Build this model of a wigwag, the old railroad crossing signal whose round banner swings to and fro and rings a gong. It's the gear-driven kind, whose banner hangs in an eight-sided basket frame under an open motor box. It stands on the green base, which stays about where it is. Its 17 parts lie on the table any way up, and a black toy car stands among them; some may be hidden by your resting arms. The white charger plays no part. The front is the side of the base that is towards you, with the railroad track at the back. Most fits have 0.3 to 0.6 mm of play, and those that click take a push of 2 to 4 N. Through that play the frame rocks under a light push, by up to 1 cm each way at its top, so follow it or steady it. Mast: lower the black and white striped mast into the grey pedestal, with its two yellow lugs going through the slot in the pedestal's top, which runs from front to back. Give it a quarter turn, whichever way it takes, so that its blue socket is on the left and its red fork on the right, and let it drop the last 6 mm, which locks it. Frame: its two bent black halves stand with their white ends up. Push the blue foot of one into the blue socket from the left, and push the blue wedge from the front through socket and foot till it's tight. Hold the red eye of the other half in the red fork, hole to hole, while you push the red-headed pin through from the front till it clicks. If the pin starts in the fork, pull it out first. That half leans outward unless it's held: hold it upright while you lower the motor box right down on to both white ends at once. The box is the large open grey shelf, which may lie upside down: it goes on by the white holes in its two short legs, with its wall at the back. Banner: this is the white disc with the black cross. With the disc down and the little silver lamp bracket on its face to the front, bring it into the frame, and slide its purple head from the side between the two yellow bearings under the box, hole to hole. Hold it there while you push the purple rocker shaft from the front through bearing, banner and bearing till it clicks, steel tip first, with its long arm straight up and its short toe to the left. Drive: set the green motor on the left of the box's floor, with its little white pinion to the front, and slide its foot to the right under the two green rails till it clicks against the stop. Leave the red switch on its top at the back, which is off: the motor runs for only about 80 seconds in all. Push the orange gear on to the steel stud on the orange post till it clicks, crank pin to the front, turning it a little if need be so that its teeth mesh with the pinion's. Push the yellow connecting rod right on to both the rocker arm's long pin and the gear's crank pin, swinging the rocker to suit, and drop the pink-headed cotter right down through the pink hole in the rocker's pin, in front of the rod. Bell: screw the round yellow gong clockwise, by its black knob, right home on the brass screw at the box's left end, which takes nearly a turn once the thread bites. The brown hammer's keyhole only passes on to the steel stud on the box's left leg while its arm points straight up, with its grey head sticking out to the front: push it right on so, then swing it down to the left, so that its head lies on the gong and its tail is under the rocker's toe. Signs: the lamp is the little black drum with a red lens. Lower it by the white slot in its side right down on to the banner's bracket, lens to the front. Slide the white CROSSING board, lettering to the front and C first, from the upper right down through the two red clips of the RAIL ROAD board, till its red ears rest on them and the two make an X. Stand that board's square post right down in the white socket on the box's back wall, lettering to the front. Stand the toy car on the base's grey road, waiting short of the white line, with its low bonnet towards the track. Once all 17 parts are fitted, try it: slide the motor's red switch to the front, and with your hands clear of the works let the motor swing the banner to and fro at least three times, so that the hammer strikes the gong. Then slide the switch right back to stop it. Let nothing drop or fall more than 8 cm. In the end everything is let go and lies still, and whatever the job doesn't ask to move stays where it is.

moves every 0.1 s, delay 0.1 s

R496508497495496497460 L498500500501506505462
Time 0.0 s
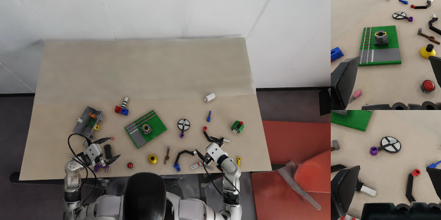C567 R545743311450553569571479567081e564727234 L451735307577537552553508416081e418728239

R492515495490492493460 L497500499503512510462
R490521493486489491460 L496502499504516514476
R490523492485489490479 L495503499504517514494
R490524492485489490491 L495504499503517514500
R490524492485489490500 L494505499503517514500
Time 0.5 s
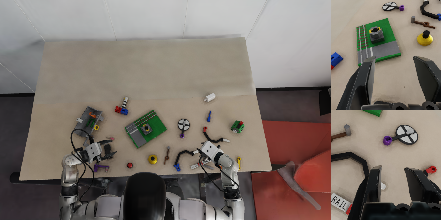C567 R541751308448569550557484581027e567723240 L450736306579548537531521407044e415724244

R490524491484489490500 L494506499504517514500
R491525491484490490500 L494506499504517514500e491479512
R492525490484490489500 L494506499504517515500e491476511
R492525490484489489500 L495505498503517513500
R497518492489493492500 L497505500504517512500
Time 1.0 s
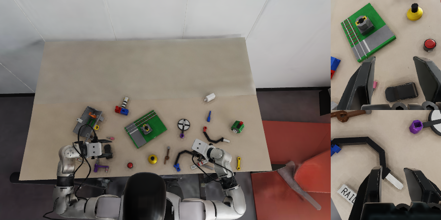C567 R535760305452585524540496591026e568720248 L447739306574564521500531405044e412716251

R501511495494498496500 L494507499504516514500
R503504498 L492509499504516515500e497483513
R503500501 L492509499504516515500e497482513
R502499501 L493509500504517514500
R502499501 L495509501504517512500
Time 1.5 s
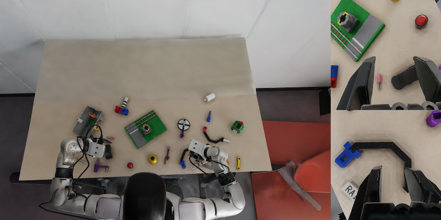C567 R535762304454587519538500592026e568720251 L444742305564577509472534410044e411712256

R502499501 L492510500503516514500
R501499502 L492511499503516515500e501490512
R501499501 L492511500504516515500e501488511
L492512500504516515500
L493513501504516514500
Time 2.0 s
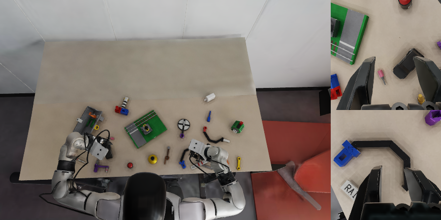C567 R536762304455587519539500592026e568720251 L442747305547588500443530424044e412709262

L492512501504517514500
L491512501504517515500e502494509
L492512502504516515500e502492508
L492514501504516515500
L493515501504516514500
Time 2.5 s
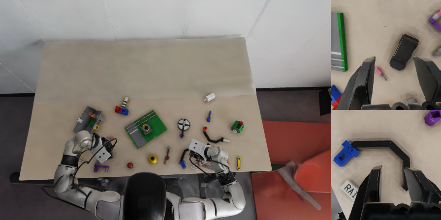C567 R536762304455587519538500592026e568720251 L438753306527596496420519443044e414709266

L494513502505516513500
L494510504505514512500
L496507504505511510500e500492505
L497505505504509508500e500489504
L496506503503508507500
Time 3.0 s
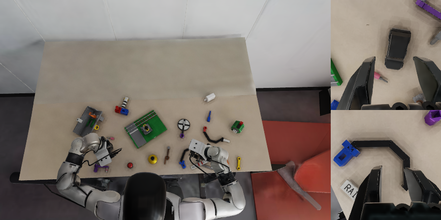C567 R536762304455587519539500592026e568720251 L436758306509600498407507463044e415710268

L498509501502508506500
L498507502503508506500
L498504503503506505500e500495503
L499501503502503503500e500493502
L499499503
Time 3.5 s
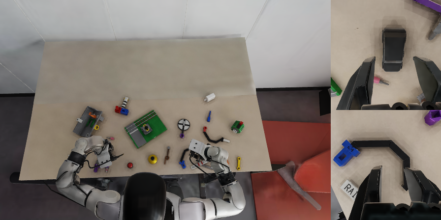C567 R536762304455587519539500592026e568720251 L435762306500600500403500474044e415708269

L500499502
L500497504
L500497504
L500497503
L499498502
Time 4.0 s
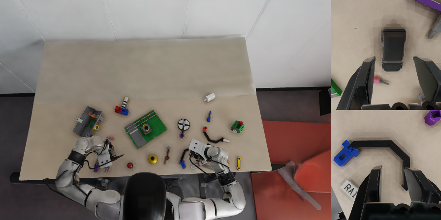C567 R536762304455587519539500592026e568720251 L435762306499600500403499474044e415707269

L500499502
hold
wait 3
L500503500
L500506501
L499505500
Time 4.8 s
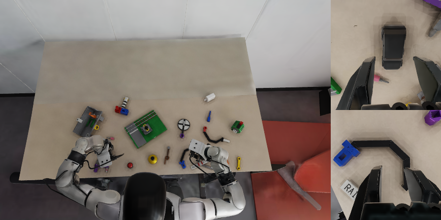C567 R536762304455587519539500592026e568720251 L435762307499600501403499474044e415707270

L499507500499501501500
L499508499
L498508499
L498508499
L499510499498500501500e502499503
